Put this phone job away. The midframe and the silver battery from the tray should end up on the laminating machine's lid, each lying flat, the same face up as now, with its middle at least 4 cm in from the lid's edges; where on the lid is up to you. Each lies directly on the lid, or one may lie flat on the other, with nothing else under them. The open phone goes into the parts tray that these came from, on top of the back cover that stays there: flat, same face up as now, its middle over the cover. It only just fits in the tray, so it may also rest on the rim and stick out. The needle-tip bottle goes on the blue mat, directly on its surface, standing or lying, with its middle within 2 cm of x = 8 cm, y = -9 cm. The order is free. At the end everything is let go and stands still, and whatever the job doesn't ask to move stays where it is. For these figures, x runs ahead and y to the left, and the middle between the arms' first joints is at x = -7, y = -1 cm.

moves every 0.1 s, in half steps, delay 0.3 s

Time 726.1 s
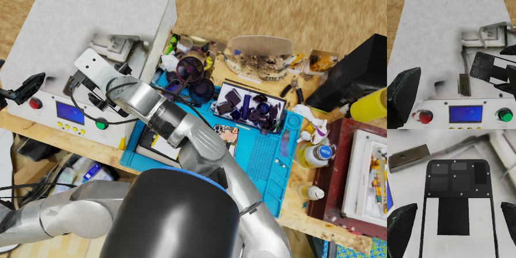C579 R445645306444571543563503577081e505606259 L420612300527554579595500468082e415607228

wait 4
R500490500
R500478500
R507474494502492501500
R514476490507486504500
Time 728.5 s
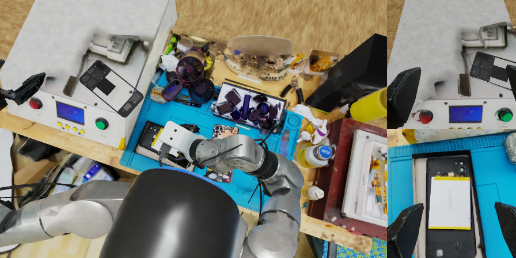C579 R487664269445578528546501589068e550635247 L420612300527554579595500468082e415607228

R496504499
hold
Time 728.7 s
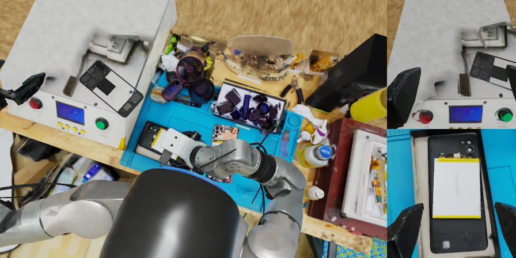C579 R488669268448580528547500588068e551636246 L420612300527554579595500468082e415607228

hold
hold
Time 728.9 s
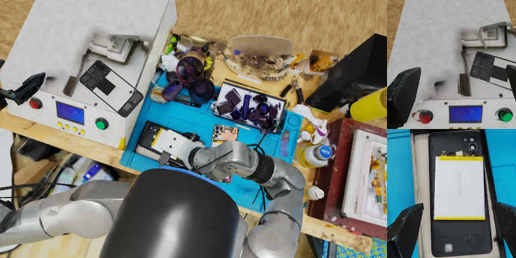C579 R488669268448581528547500588068e551636246 L420612300527554579595500468082e415607228

hold
hold
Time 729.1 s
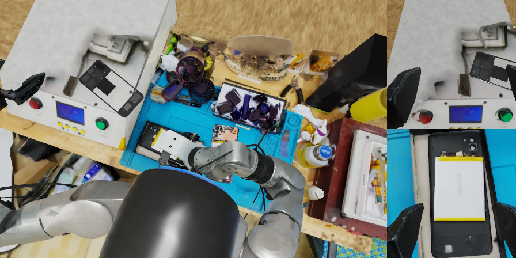C579 R487669268448580528547500588068e551636246 L420612300527554579595500468082e415607228

hold
hold
